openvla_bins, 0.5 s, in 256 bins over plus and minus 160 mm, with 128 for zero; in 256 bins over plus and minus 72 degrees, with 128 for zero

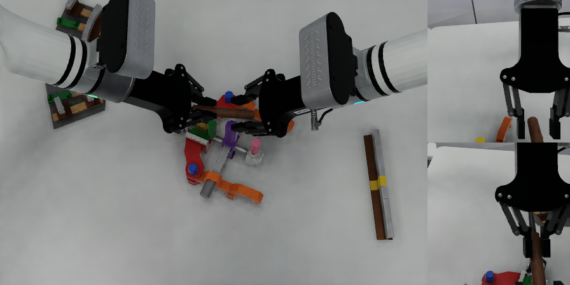R 40 -41 682, -71 19 68, 0 -96 27, 33. L -10 -46 673, 71 20 67, 0 96 -28, 12. Camera 790, 0 -35 -93

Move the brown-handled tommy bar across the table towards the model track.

150 122 106 128 128 128 138 108 135 126 128 124 119 0
